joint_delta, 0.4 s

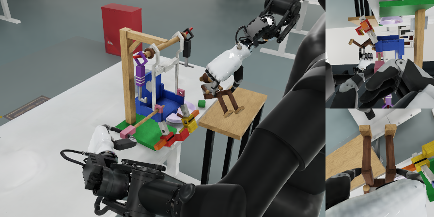R joints 100 -48 -35 122 -97 -2 -13, 306 -128 169, 2 -1 -100, 49 87 0, 61, tips -3 88 204, -5 173 213, -16 119 142, -33 121 143, -50 129 144. L joints -21 44 -51 -69 64 -20 -25, 429 237 176, -3 -99 -15, 100 -3 6, 19, tips 40 112 198, 44 155 201, 41 120 137, 59 124 134, 77 131 132. Camera -9 727 686, 46 -70 -55, -83 -55 1

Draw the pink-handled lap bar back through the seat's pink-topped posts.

R524730580536436548359453t500500500i500500500r500500500 L474518504559490429489481t500500500i500499500
